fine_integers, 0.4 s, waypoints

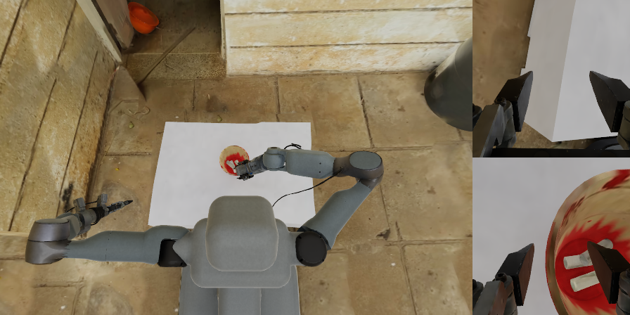R 372 17 320, 5 54 -84, 91 32 26, 49. L 222 571 289, 45 -46 -77, 16 -80 58, 50. Camera -15 10 1568, 36 1 -93, 1 -100 0
37208,1698,32019,-15210,-23242,-7236,4889,22196,57102,28869,24902,3926,5307,5012

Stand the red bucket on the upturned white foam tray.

36918,-4644,37180,-15201,-23248,-7235,5004,22188,57107,28862,24906,3926,5302,4975
